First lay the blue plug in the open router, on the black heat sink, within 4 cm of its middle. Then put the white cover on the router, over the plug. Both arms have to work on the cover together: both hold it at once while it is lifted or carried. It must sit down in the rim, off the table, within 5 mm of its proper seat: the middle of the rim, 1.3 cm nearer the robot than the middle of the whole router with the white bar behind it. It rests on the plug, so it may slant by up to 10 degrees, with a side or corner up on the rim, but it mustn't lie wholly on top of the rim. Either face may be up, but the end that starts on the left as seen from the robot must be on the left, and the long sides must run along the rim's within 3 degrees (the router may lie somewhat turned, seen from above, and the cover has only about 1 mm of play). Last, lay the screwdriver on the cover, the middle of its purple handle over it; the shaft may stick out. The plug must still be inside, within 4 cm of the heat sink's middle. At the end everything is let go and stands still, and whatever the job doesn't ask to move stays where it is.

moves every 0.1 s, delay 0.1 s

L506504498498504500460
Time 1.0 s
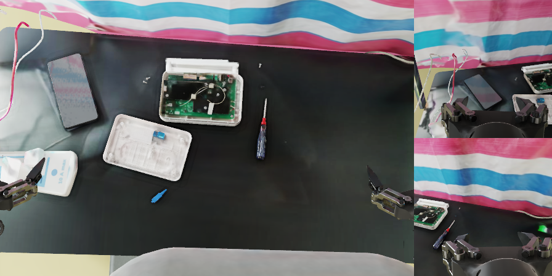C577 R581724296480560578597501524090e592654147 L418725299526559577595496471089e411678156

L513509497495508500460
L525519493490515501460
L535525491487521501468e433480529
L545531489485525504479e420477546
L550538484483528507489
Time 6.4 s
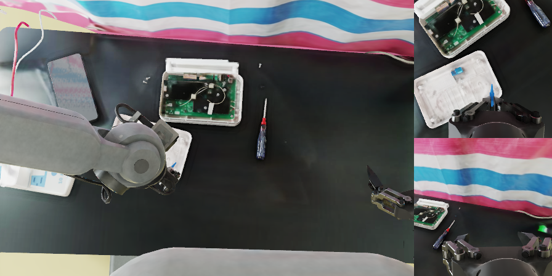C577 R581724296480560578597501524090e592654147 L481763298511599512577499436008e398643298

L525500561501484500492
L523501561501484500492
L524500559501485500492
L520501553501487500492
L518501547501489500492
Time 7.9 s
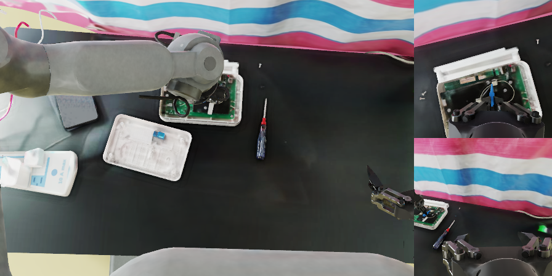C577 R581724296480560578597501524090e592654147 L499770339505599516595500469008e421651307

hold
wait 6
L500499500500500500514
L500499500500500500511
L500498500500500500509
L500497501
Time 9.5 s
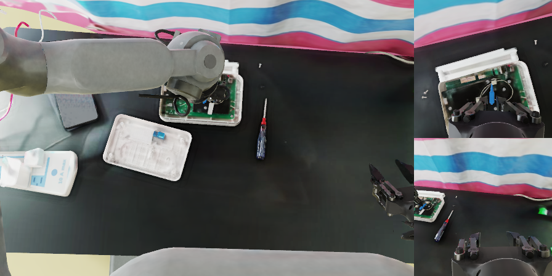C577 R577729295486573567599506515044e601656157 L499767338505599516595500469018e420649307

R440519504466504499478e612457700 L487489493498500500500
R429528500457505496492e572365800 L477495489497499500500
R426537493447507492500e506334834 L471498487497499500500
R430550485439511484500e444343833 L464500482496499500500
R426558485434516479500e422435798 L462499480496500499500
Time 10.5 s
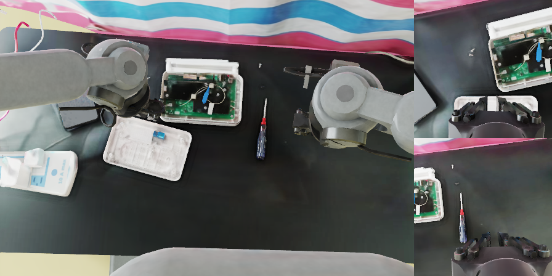C577 R543747312500600507598501482016e621641269 L468764324506600504596495472018e393642295

R344544464486508507500e388584555 L462499481496500500500
R393530476500502505500 L467500484497500500500
R439519491508498502500 L473499486497499499500
R469512497507498500500 L482498490e492486493
R480508497504499500500 L487499495e499483499
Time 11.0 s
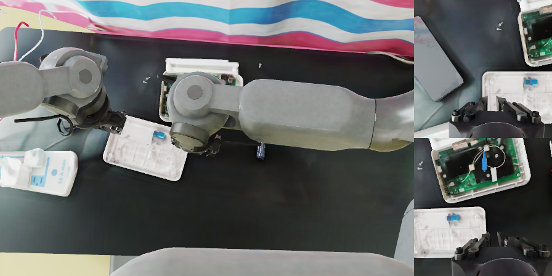C577 R491763306494600499596506472016e584670293 L451765317507600498596493473018e383638287

R490504499 L494498498
R496502499 L498499499
hold
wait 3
R500503500 L500502501
R500507500 L499506500
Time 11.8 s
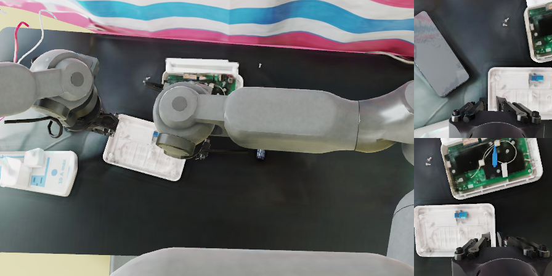C577 R488764306494600502596507473016e580672294 L449765316507600498596493473018e383634287

R501511499 L498511499
R501512498 L497514498e511495511
R501512498 L497513499e513493513
R500512499 L496511501
R500509499 L497508501
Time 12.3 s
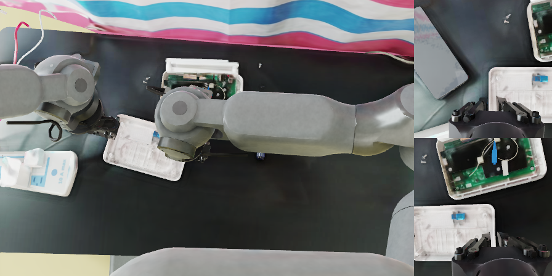C577 R488769305493600502596507473016e580674294 L449769315508600498596492473018e386633290

R500506499 L499507499
R500503499500500500483 L499504500499500501482e510493509
R500502499500500500484 L499502500499500500482e511489510
R502501499500500500491 L496501500500500501489
L500501498
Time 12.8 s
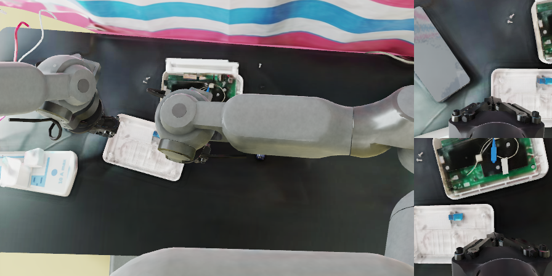C577 R488771305494600502596506473002e579675293 L448772316507600498596493473002e389631292

R499498500 L500498498
R499495500 L500495498
R500489500 L501490498
R500485501 L501486499e503483501
R500483501 L501484500e504480502
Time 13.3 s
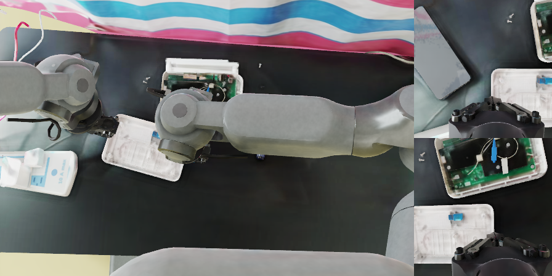C577 R488769305494600502596507473002e580674293 L448769316506600498596493473002e389629292

R500483502 L501484501
R500487501 L501488500
R499490501 L500491499
R499494500 L500495499e504490502
R500496501 L501498499e505492503
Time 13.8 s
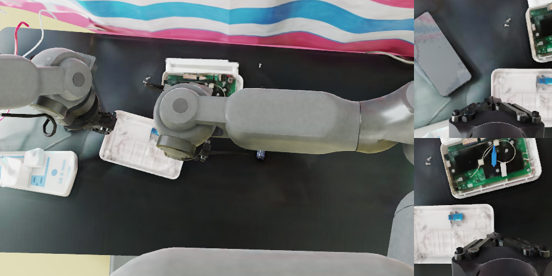C577 R488764305494600502596507473002e580672294 L448764316506600498596493473002e390623292

R500498501
hold
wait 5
R502499504 L503500503
R506499508500499500499 L506500505500499500498
R513500517500497500499 L512500512500497500498
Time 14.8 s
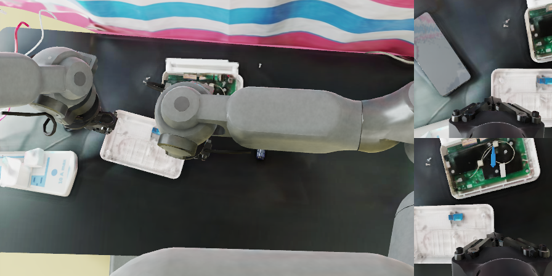C577 R489763306494600502596507473002e582671294 L449763316506600498596493474002e392621294

R518501522500496500499 L517501516500496500498e519499514
R524501530501496500499 L523501523501496499498e524501517
R527501533501496500499 L526501526500495499498
R530501536500496500499 L529501528500494500498
R531501537500496500499 L530501529501494500498
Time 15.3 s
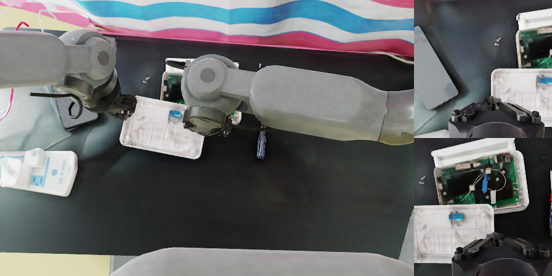C577 R500763317494600501598507482002e588667293 L459764325507600498598493482002e401623300

R530501536500496500499 L530501529501495499498e516518511
R529501535500496500499 L529501527500495499498e512521508
R526501531500496500499 L526501524500495499498
R523500527500497500499 L523500522501495500498
R515500519 L516500515500497500498e505517503
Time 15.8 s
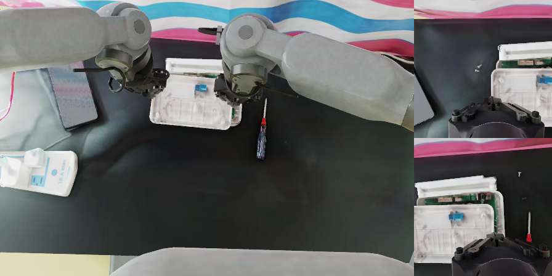C577 R513764332494600501599506491002e594662291 L471764336507600499599493490002e410629305

R510501514500499500499 L511501511500498499498e497520499
R504501506 L506501504
R502501502 L502500502
hold
hold
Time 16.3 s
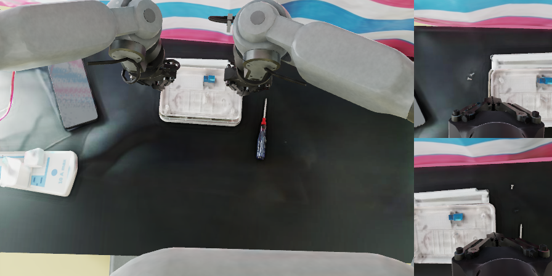C577 R518763338493600500600507493002e595661291 L476764340507600499600493493002e411634305

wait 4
R500502500 L501502500
R500503500 L501504500
R500505499500500499499 L500506499500500499498
R499505499500500498499 L500508499e491516495
R499505499 L500508499500500499498e490518494
R499505499 L501507499
R499504500 L500504500
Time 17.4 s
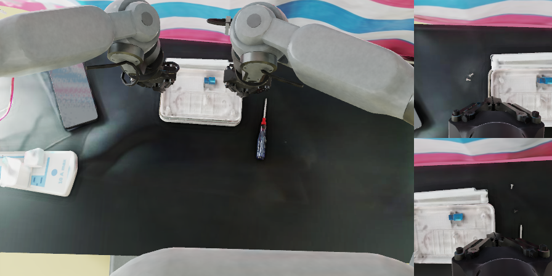C577 R518766337495600500600505493002e594662292 L476767340509600499599491493002e409639304

R499503500 L500503500
R499502499 Le496506497
Le496506497
hold
hold
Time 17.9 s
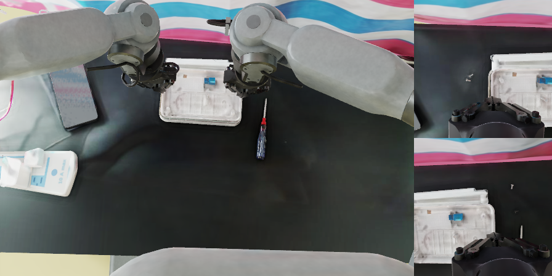C577 R518766338495600501600505493002e594662292 L476768340509600499599491493002e408642304

hold
R499500499500500499514 L500499499500500500514
R499499499500500499508 L500499499500500500507
R499498499500500500509 L500498499500500500509
R502497500 L497497500
R502494500 L497494500e493503496
